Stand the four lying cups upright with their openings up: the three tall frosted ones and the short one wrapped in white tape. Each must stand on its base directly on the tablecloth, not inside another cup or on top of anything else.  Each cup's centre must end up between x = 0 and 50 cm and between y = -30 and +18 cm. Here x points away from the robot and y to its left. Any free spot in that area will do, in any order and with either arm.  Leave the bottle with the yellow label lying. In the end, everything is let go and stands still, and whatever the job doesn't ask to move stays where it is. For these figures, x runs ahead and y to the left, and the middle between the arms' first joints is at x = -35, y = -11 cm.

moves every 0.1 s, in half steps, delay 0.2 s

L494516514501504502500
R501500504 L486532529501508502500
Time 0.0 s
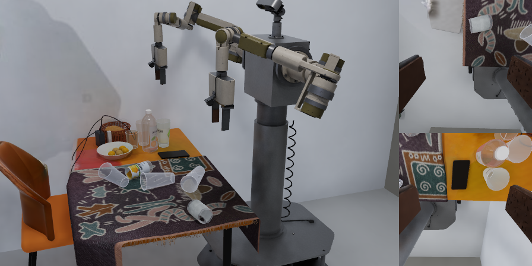C520 R451627791502600502465499594084 L518625618499600499467501594084

R501500504 L474552545506528505500
L463566557511546509500
L457576563515562514500
L451582567517572516500
L451584571517572516500
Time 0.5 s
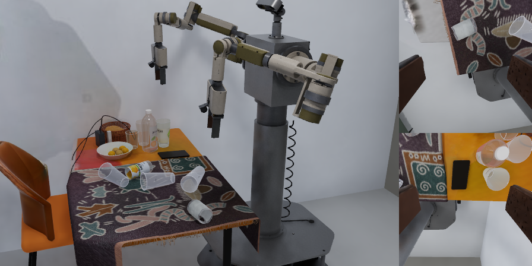C520 R451627791502600502465499594084 L511637629492599506493493600084

L451586573517572516500
L457586578517570516500
L459586584517570516500
L466588588517570516500
L471588590517570516500
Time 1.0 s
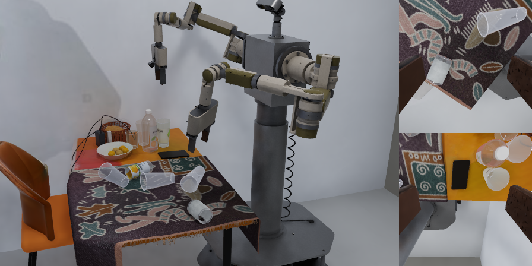C520 R451627791502600502465499594084 L497658648487595530560483578084

L478586592517570514500
L485584594517570514500
L491584595517572516500
L497584595518574518500
L505578586517564514500
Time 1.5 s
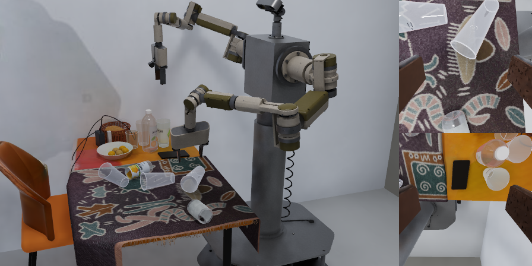C520 R451627791502600502465499594084 L490679671499587549598490520084

L509574577513552509500
L509556556507528504500
L510540539502510501500
L508522519
L505508509
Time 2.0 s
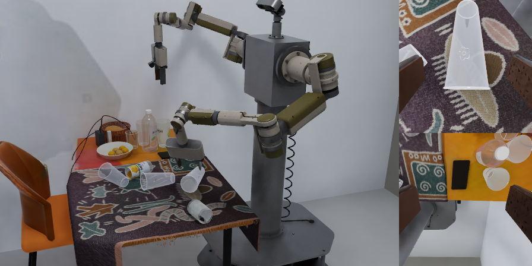C520 R451627791502600502465499594084 L490697689514582556597500475084

L503502503
L503502503
L502502501
hold
L503502503
L503502503
L503502503
L503502503
L503502503
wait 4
L503516511
L509530524
L514548538501502498500
L515560543
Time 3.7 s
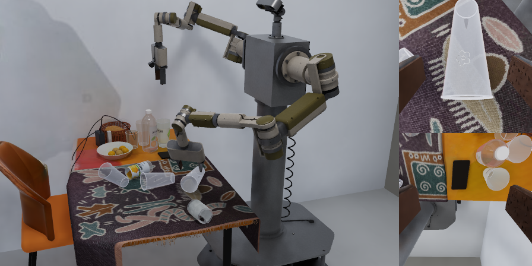C520 R451627791502600502465499594084 L491701692515582555596501474084

L516562545
L515558543
L510542533
L508528520
L505516511500500500495
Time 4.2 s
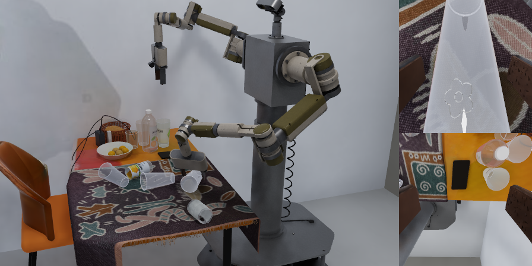C520 R451627791502600502465499594084 L495715702516581556596500473084

L500508506500500500495
L501504502500500500494
L500502500500500500494
L500500500500500500494
L500500500500500500494
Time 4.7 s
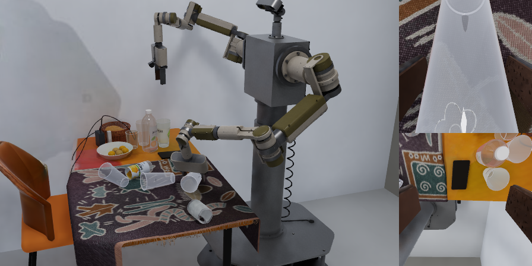C520 R451627791502600502465499594084 L495718704516582556596500473075

L500500500500500500494
L500500500500500500494
L500500500500500500494
L500500500500500500494
L500500500500500500507
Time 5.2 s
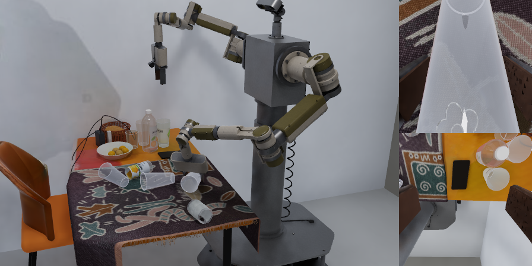C520 R451627791502600502465499594084 L495718704516582556596500473068

L501480496495500504500
L500462492489502505500
L497454482476504511500
L494454475465506515500
L496454468460508519500
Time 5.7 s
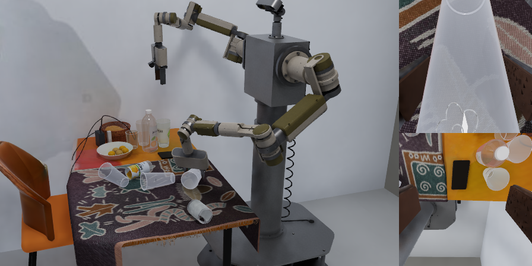C520 R451627791502600502465499594084 L495714703514586550596501472067

L494456460456508522500
L498460452456508520500
L499464448456508520500
L500470444458508519500
L503474441458508519500
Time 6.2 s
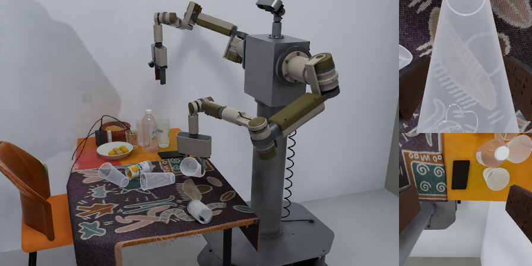C520 R451627791502600502465499594084 L495703691500599511594504466067

L506480436456508520500
L510486436456508520500
L511492438456508520500
L511498440458508519500
L514504450459508517500
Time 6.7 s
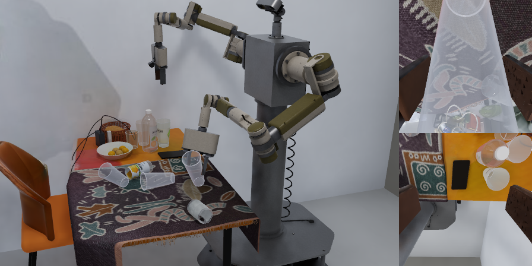C520 R451627791502600502465499594084 L495697672481593470590505457067

L515508454459506517500
L514512464465506515500
L514514471469504514500
L510516478478502509500
L509518487487502504500
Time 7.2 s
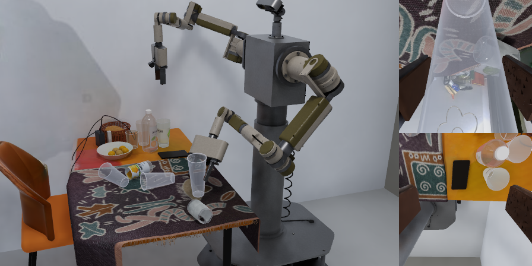C520 R451627791502600502465499594084 L498697659464571440587502450067

L502508493494502502500
L502504499
hold
hold
L500508500
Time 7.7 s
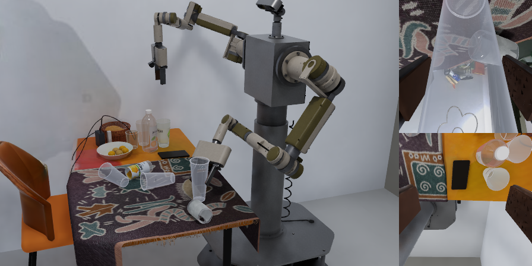C520 R451627791502600502465499594084 L499700657461565435586500449067

L500518500
L500518500499498502500
L502518499
L502514501
L500510500
L500504500
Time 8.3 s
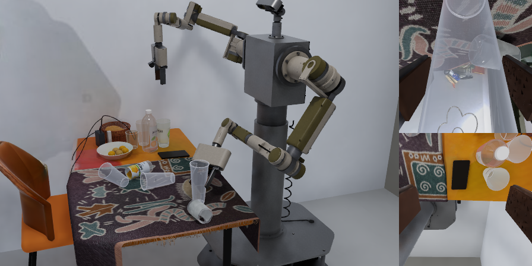C520 R451627791502600502465499594084 L499703657461564434586500449067

hold
hold
hold
L500504500
L500508500
L500506500
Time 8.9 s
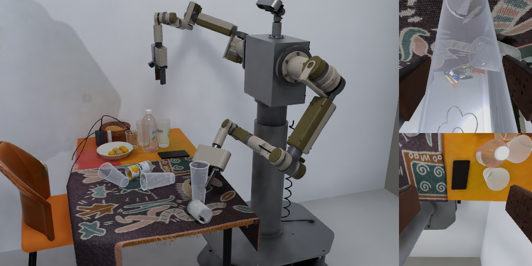C520 R451627791502600502465499594084 L499704657461564434586500449067

hold
hold
hold
L500498500500500500518
L500496500500500500518
L500496500500500500506
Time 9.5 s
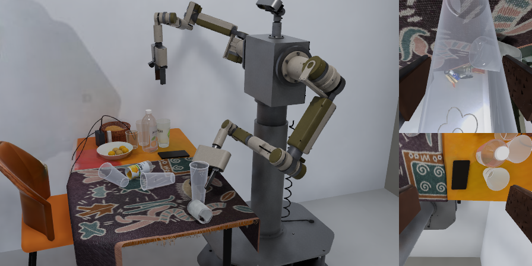C520 R451627791502600502465499594084 L499705657460564434586500449073

hold
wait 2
L508486514
L517470528501500498500
L527446546505502490500
L532428557508502485500
